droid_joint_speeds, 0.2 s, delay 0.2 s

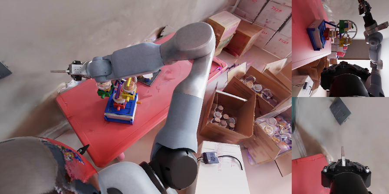R joints -109 -44 75 109 74 -20 13, 649 -104 299, 80 36 -49, 61 -45 66, 11. L joints 22 -13 47 -126 -134 23 26, 279 -11 211, 17 -99 0, 0 0 100, 0. Camera -22 -100 883, 44 -33 -83, -59 -81 0

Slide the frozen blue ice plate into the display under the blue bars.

[-0.02, 0.89, -0.19, 0.43, -0.69, 0.66, -0.53, 1.00, 0.00, 0.00, 0.00, 0.00, 0.00, 0.00, 0.00, 1.00]
